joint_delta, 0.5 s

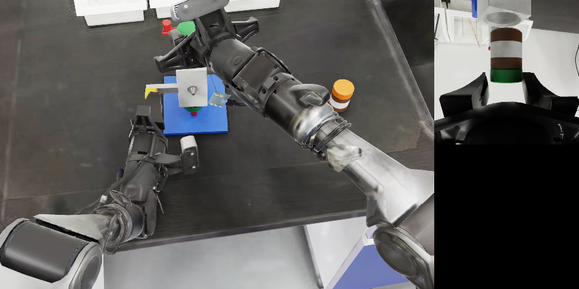R joints 32 128 -119 -24 23 29, 576 17 259, 86 34 -39, -36 93 1, 40. L joints -27 133 -67 -15 -63 97, 541 90 126, 97 -23 1, -1 -1 100, 20. Camera 13 50 819, 52 -7 -85, -14 -99 0

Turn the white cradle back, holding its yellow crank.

R500524463501517488460 L500500500500500500497
